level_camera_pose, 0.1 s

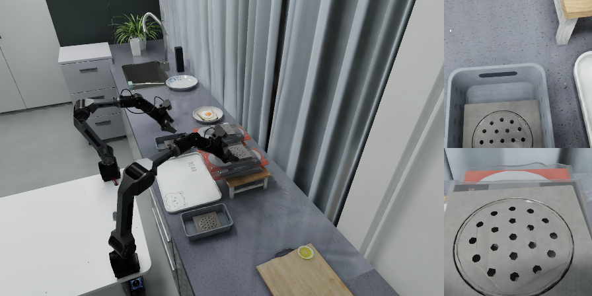R 36 779 1040, 76 55 34, 41 1 -91, 100. L -262 822 1334, 65 74 18, 27 0 -96, 103. Camera 977, 0 59 81, 100 0 0
R509695510576555534541501409100 L435705583565574518527500404103

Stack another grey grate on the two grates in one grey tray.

R509694510576555534541501409086 L437697580572567518524501403104
